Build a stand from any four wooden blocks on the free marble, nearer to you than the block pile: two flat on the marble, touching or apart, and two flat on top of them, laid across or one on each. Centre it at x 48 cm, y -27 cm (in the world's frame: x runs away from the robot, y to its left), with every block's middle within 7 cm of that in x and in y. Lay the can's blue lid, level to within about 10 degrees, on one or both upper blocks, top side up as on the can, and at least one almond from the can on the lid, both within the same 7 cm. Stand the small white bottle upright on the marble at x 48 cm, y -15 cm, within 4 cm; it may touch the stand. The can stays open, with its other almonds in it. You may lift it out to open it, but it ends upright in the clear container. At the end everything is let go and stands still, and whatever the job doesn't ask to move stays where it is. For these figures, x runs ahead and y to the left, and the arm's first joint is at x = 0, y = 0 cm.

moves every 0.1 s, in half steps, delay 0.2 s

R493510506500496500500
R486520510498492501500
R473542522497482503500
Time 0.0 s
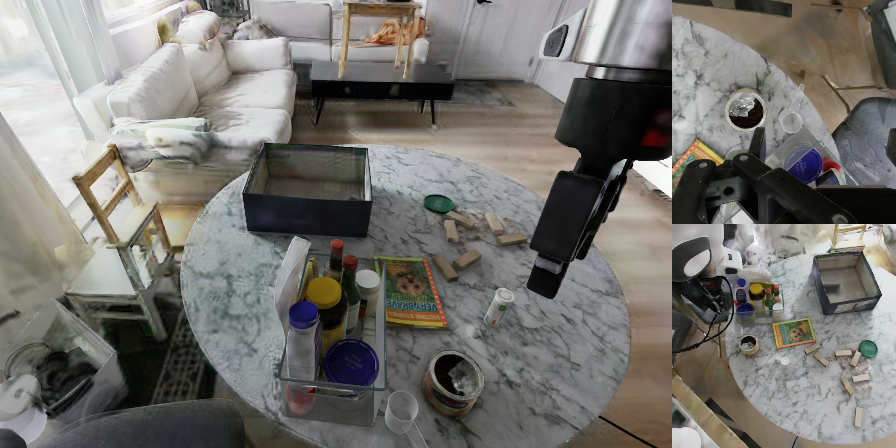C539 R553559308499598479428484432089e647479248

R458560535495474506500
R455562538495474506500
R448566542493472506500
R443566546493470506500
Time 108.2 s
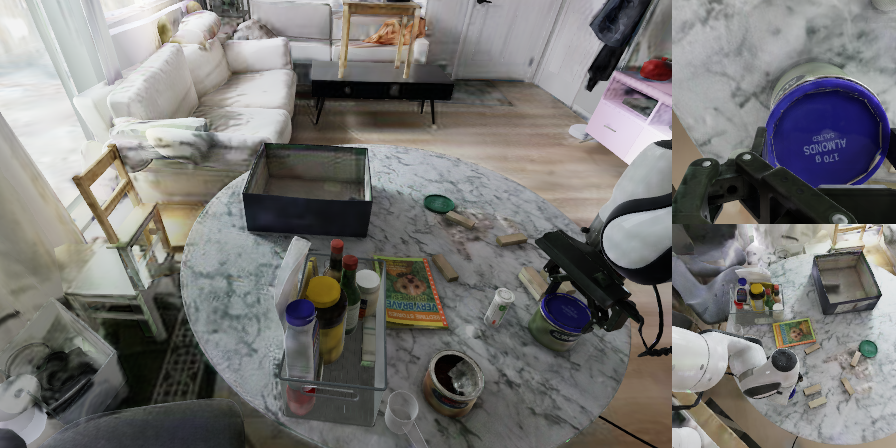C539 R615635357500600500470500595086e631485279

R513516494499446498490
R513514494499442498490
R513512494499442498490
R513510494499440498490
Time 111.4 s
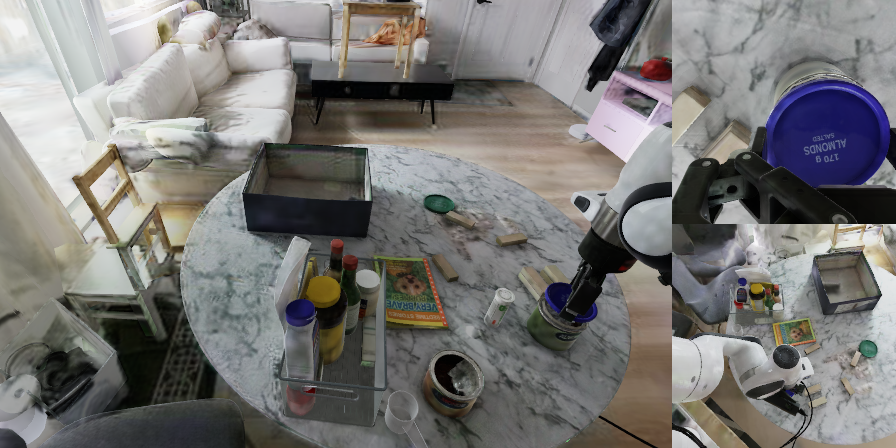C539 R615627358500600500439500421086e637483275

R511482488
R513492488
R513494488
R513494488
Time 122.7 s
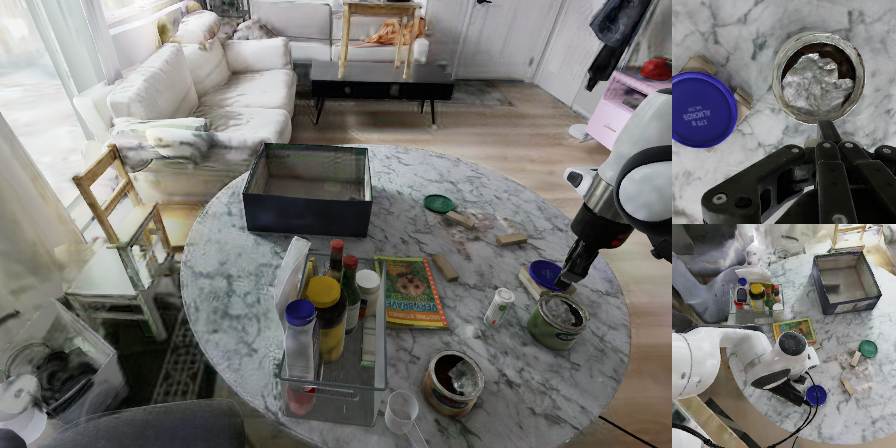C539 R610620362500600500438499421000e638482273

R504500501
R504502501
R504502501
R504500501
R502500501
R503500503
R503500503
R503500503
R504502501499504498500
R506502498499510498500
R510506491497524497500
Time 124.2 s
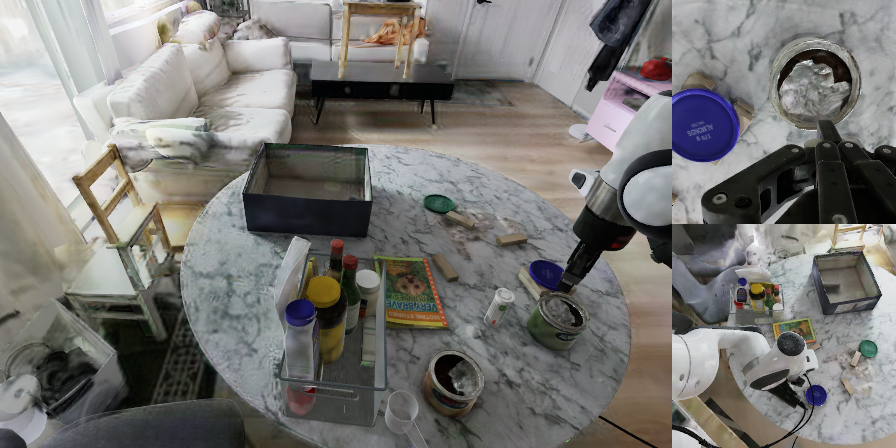C539 R610620362500600499431500428000e638482273

R521512473488554495500
R521512473488554493500
R521512473488554493500
R518514476488550495500
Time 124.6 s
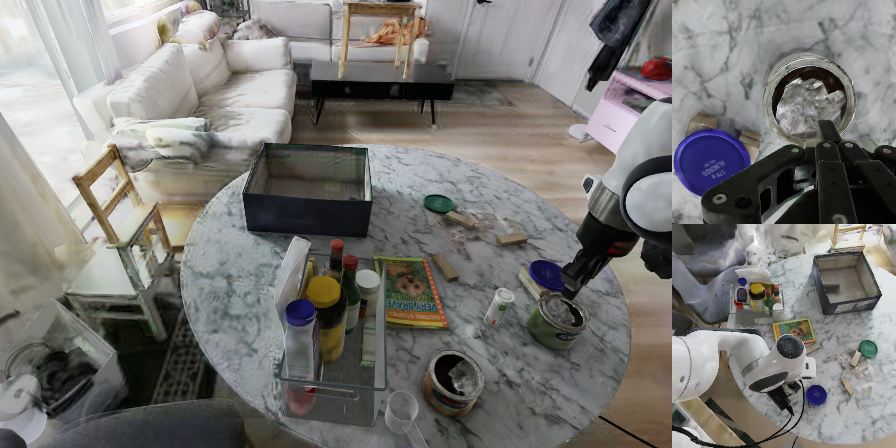C539 R612622359501600496413500451000e639482273

R517516478488548495500
R515530481489532497500
R514544483491520498500
R511540488491510498500
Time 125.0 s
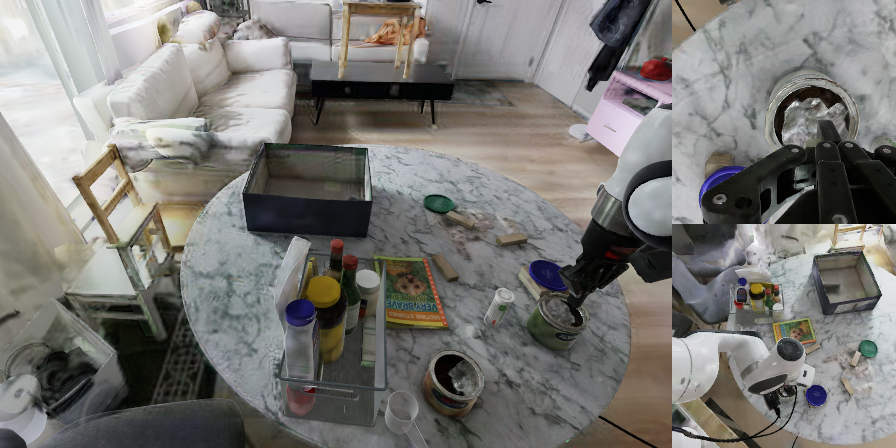C539 R614624356502600493404500473000e639482273

R507546494494506500500
R504546501496504501500
R503538503
R501538502
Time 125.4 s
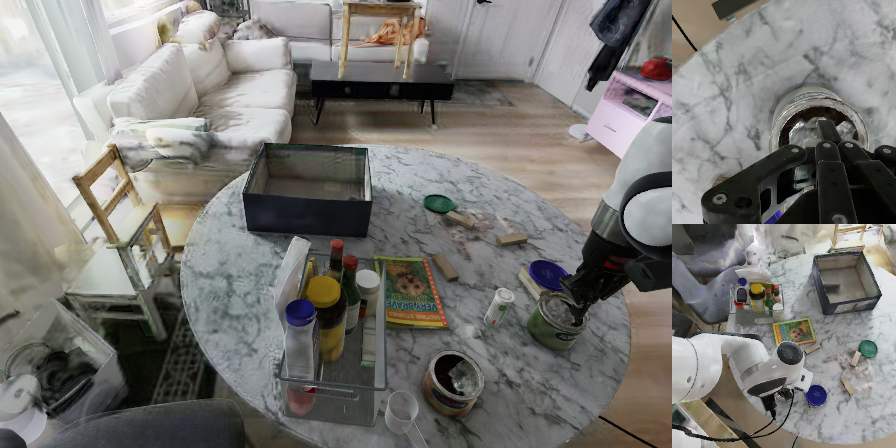C539 R616628353503599490402501478000e637483275

R499536502
R499532502
R496532501
R496530501
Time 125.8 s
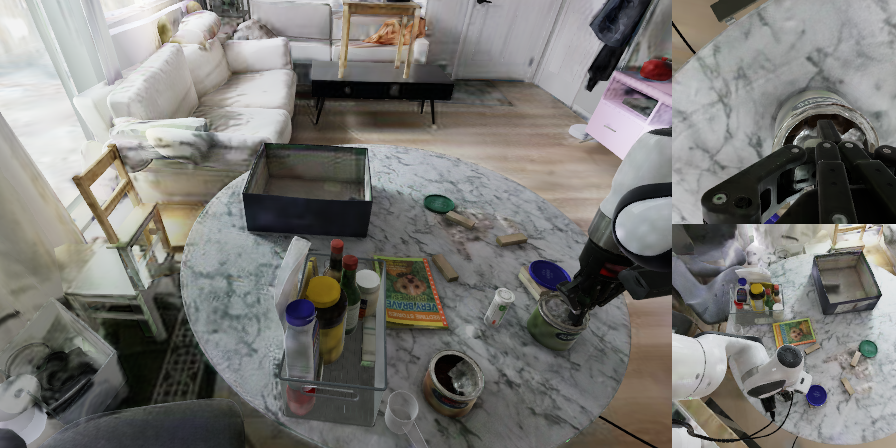C539 R616632353503599490402501480000e635484278

R496526501
R496526501
R496528501
R496526501
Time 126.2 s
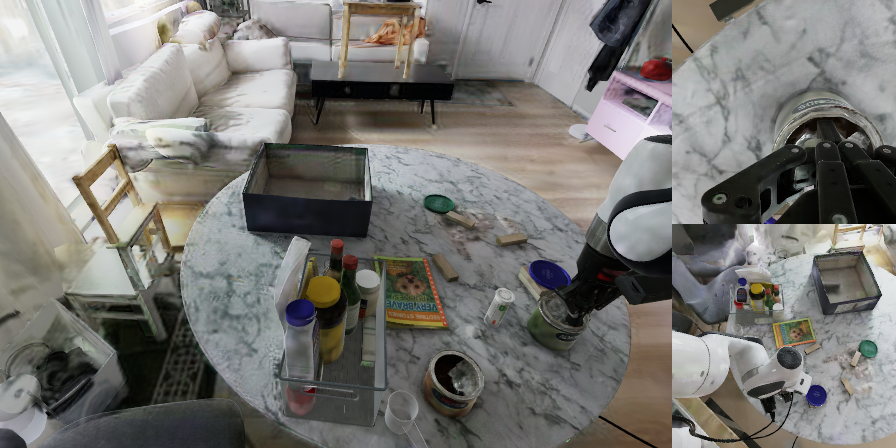C539 R616634353503600491402501480000e634485279

R496526501
R496522501
R496518501
R497516503
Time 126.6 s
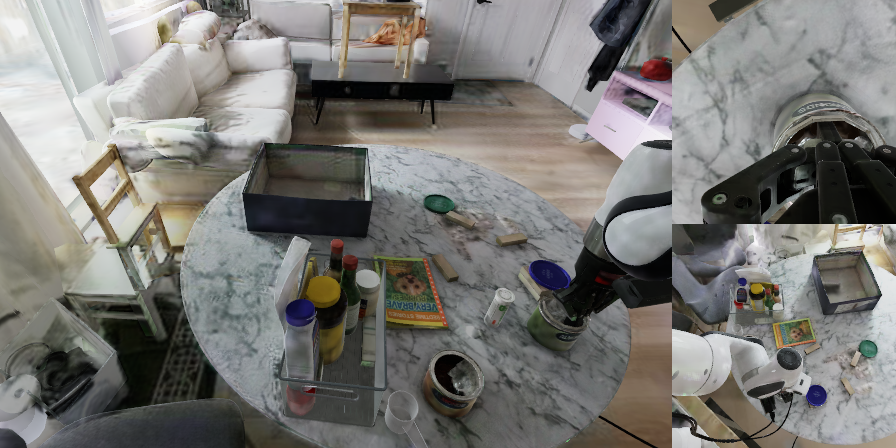C539 R616636353503599490402501480000e633485280

R497514503
R499512502
R499512502
R499512502
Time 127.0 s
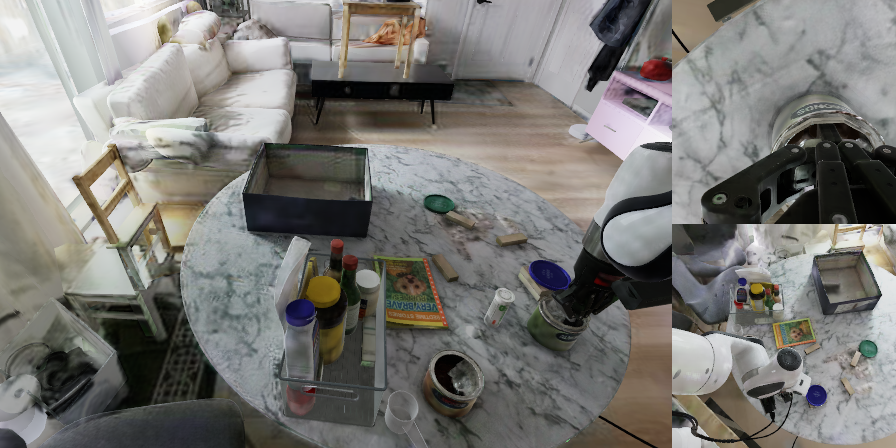C539 R616637352503599490402501480000e633486281

R499512502
R499512502
R499512502
R499512502
R499510502
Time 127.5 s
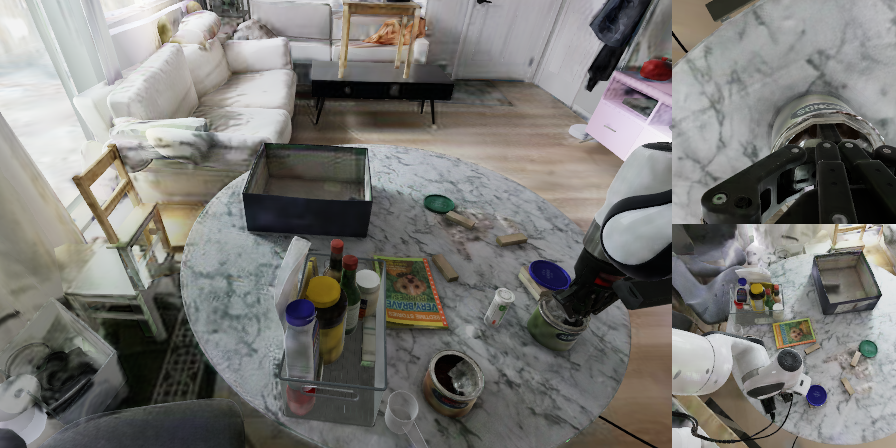C539 R616637352502599490402500480000e633486281

R499510502
R499510502
R498508509504500499500
R498506513508500500500
R497506518513500500514
R497508518513500500513
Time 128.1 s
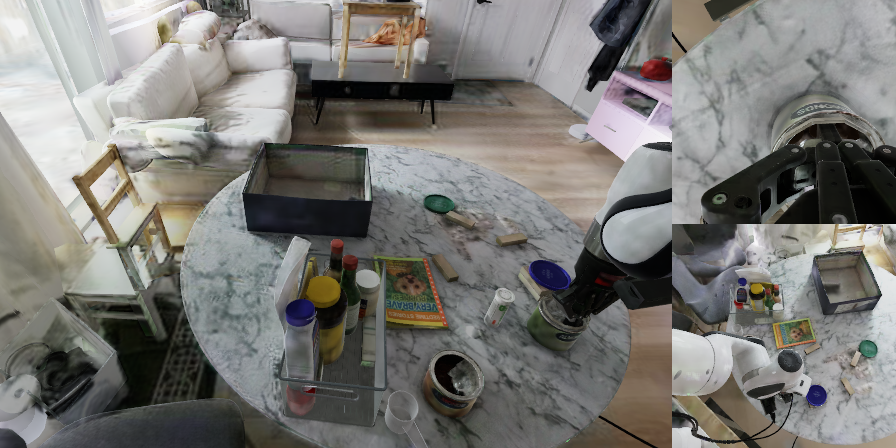C539 R616637353501600491402499479000e633486281

R499510517513502500518
R503512516513502500509
R501512516508502500510
R502514514
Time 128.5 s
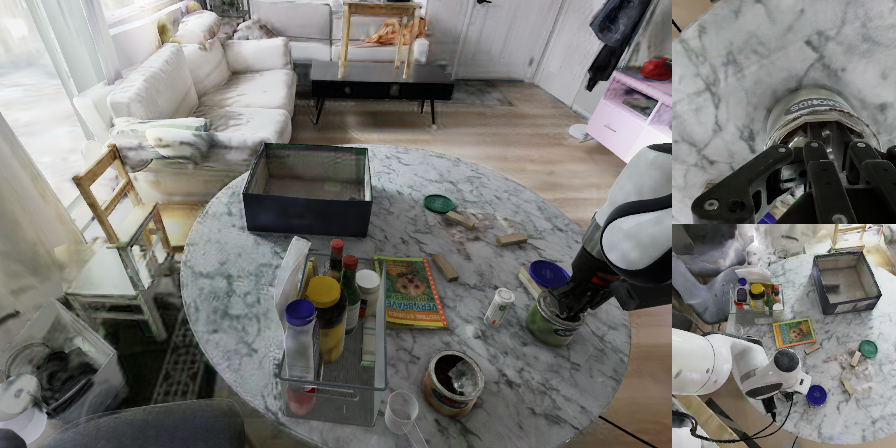C539 R615637356500600497402500479018e632486281

R501514516
R502514520
R501514518
R501514518
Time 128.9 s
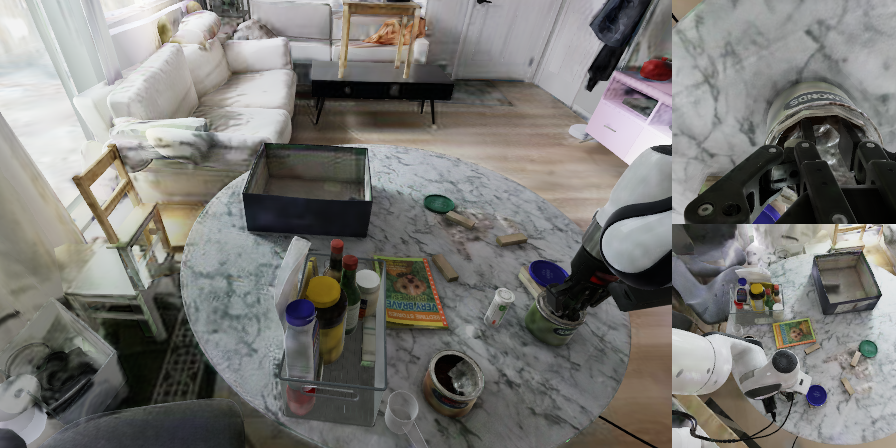C539 R614637357499600499402499480024e632486281

R502514514
R504514513
R503514512499500498476
R503514512499500498476
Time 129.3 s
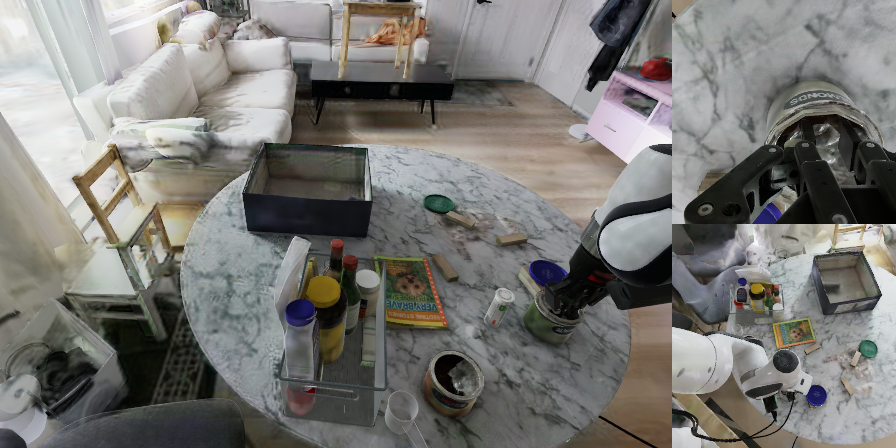C539 R614637358499600500402499480024e632486282

R503514510499500498480
R498514507499500498490
R497516503
R497514503
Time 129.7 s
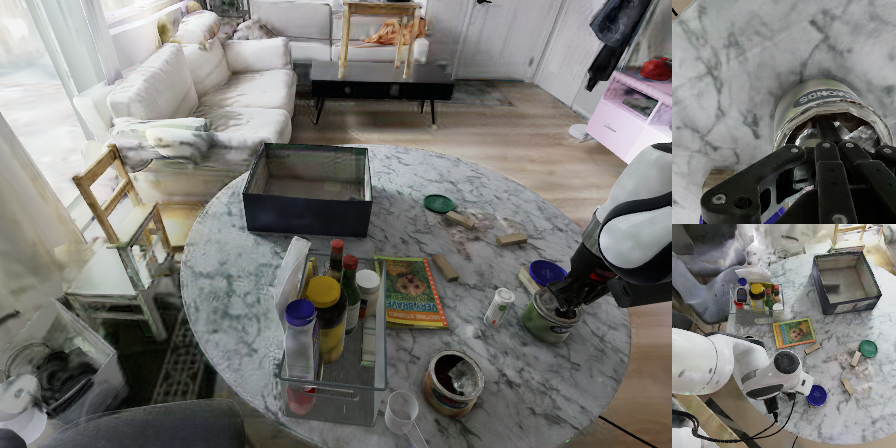C539 R615637359499600500402499480000e632486282

R497514503
R497514503
R497514503
R497514503
R497514503
R497504503
R497494503
R497476503
R497456503
R497430503
R498406499
R501406496
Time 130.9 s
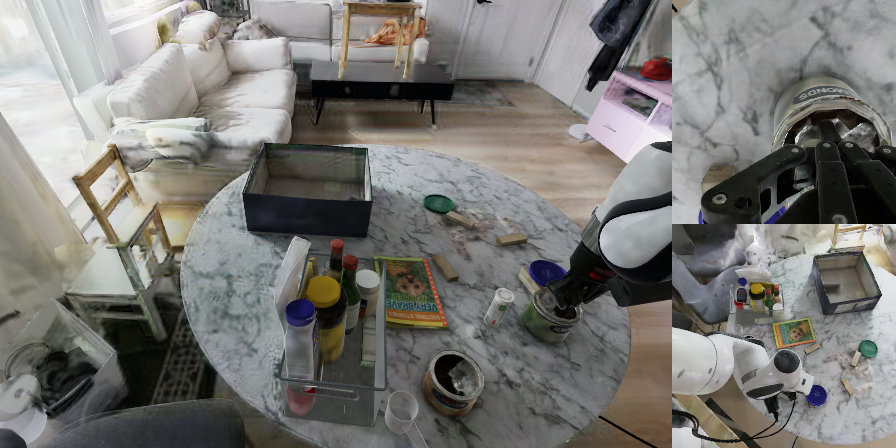C539 R615636360500600501402500479000e633486281

R504416493
R507440490
R509462489
R511476488
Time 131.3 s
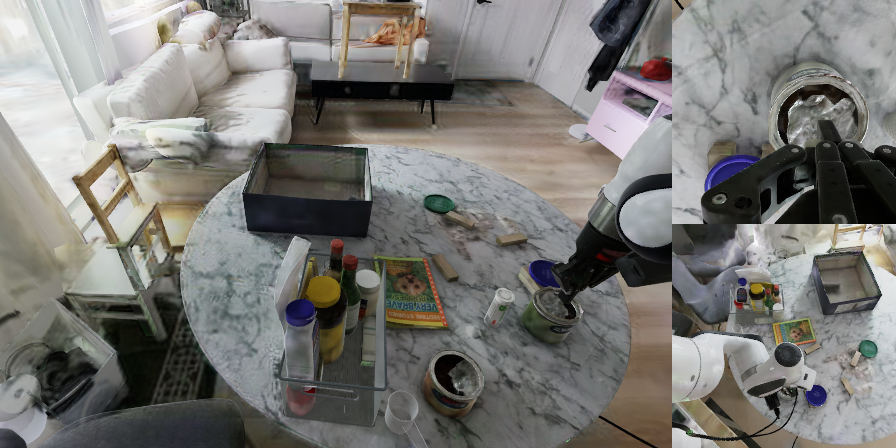C539 R613627361499600501402499478000e637483276

R511482488
R511482488
R511482488
R506482492
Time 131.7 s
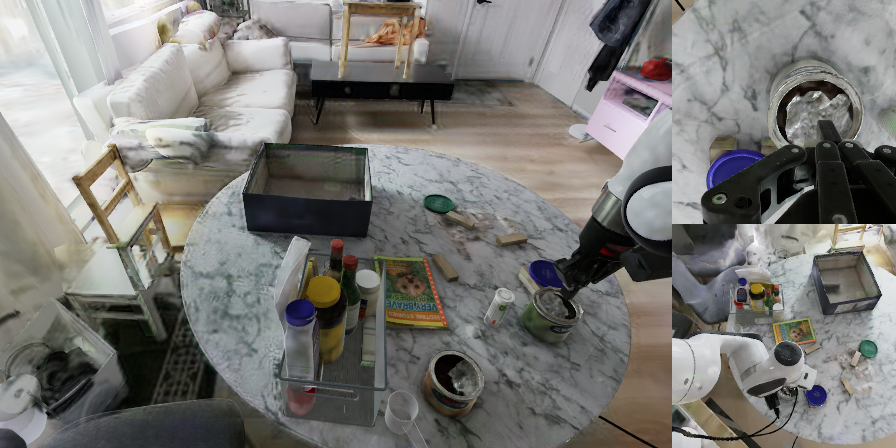C539 R613624361499600501402499479000e638482274

R504484493
R504486493
R504486493
R504486493
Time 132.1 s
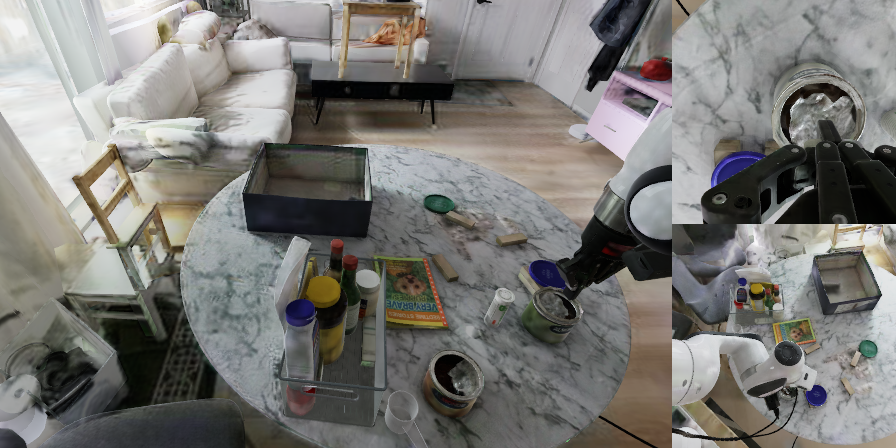C539 R614624360499600501402500479000e639482273

R502488493
R499490496
R499494496
hold
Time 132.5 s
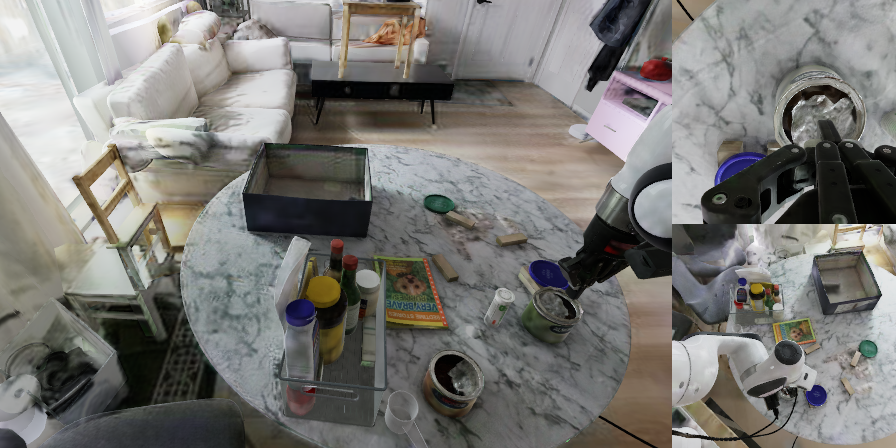C539 R615623360500600500402500480000e640482272

hold
hold
hold
R501502498500494500520
R501502498500490500520
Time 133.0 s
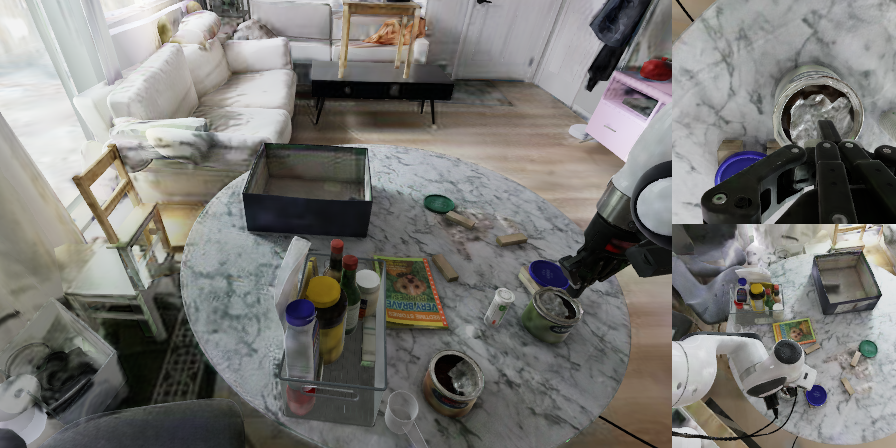C539 R614622360500600500402500480000e640482272

R499504498498476501516
R500504500498462501506
R502504499497452503500
R502506501497446503500
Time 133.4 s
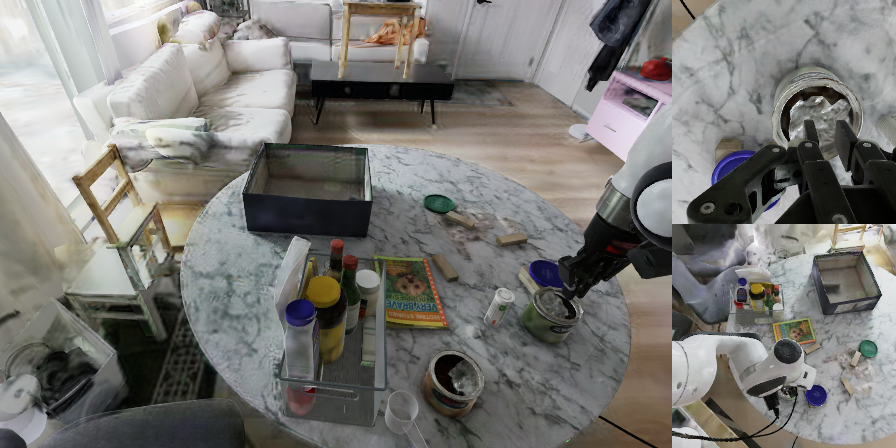C539 R614622359501600500403500475020e640482272

R501506502497444503500
R497506503497444503500
R495508506495444506500
R495508506495444506500
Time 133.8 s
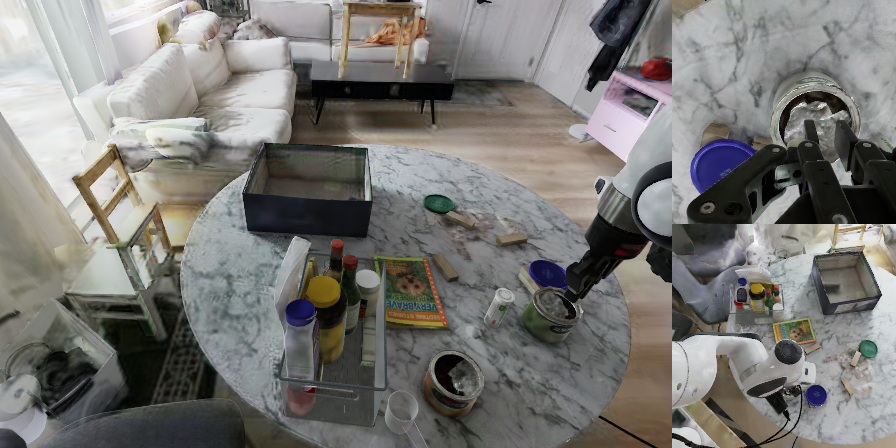C539 R615622359501600499413500451020e640482272

R494508508495444506500
R495510510495444504500
R495510512497444503500
R494512514497444503500
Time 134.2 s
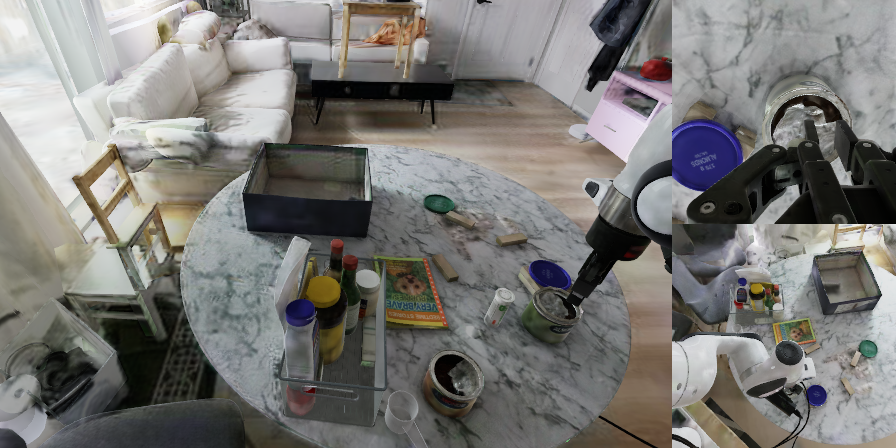C539 R615623357501600497430498429020e640482272

R494512516495444504500
R494514516495444504500
R494514516495444504500
R494514516495444504500
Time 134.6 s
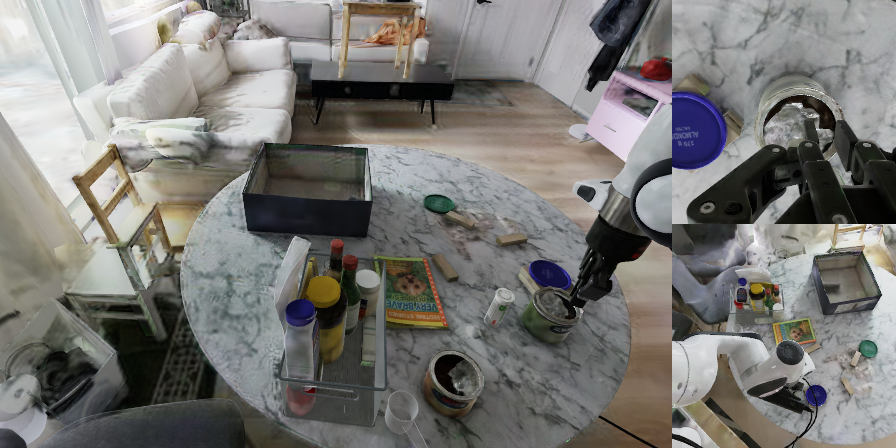C539 R615623357501600496452497412020e640482272

R492514517495444504500
R492514517495444506500
R492514517495444506500
R492514515495444506500
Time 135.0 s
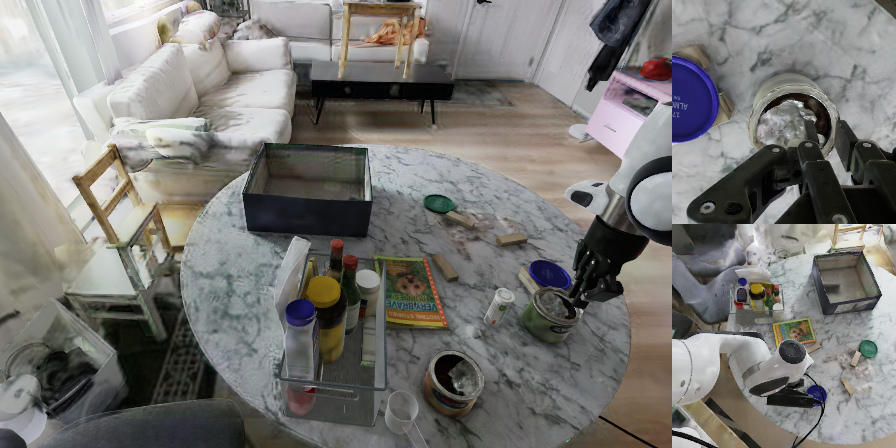C539 R616623357502600494478495403020e639482273

R492514515495444504500
R490514515495442504500
R490514517497444503500
R492514517497446503500
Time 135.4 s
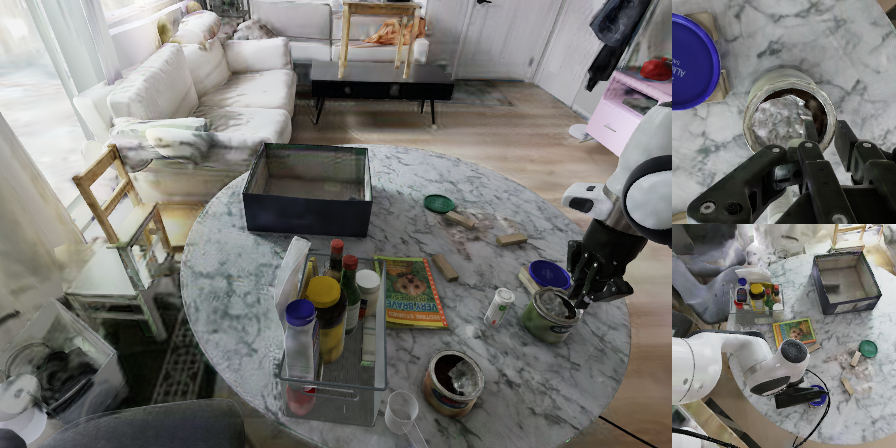C539 R616624357503600493505493400020e638482274

R494514516497458503500
R497512518497466503500
R497512518498478501500
R497510518498486501500
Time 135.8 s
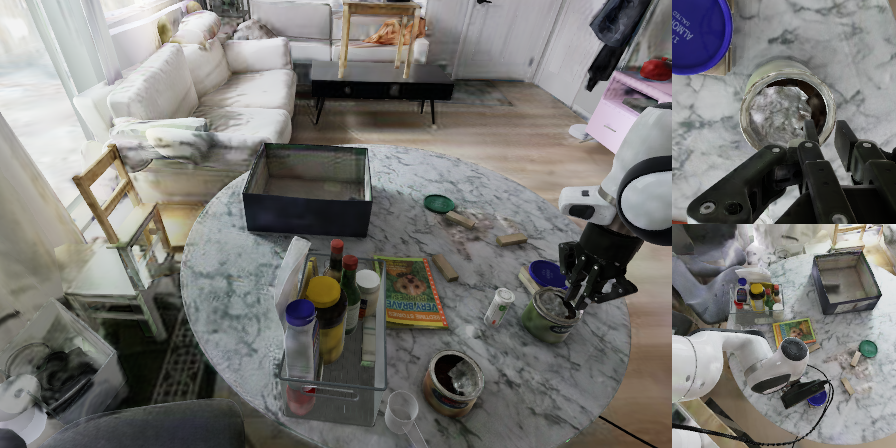C539 R615624357503600492528492404020e638483275

R496510516498492501500
R496510516498494501500
R497510518
R497510518
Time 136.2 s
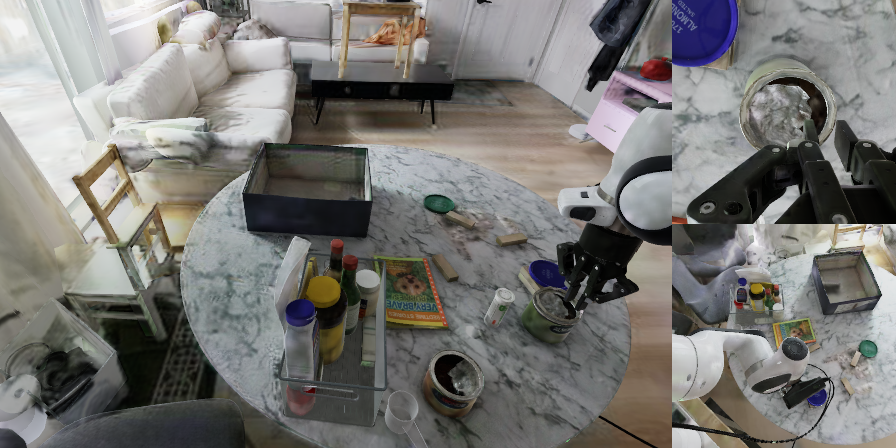C539 R615625357503600492533491406020e637483275

R497510518
R496510516
R496510516
R496510514
R495508512
R495506512
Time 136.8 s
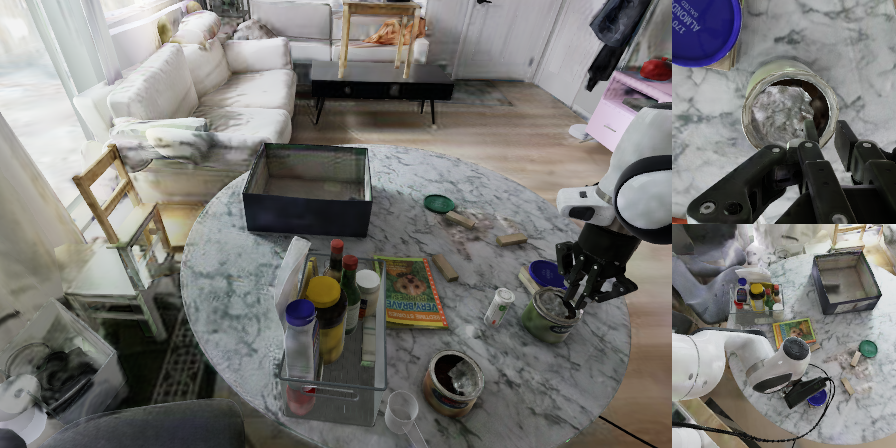C539 R615625357504600492534491407020e637483276

R495506510
R495504506
R495504504
R496502501
